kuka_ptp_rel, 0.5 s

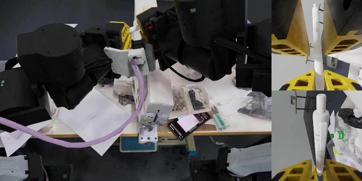R joints 67 77 105 -54 33 99, 216 -32 450, 80 48 -36, -25 -28 -93, 18. L joints -71 68 78 -16 -38 66, 213 7 437, 84 -54 -9, -25 -24 -94, 10. Camera -90 0 706, 52 -3 -85, -4 -100 2

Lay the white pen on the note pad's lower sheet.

R: PTP_REL {A1 -0.01, A2 -0.02, A3 0.06, A4 -0.02, A5 -0.01, A6 -0.39}
R: GRIP(34.7)
L: GRIP(4.5)
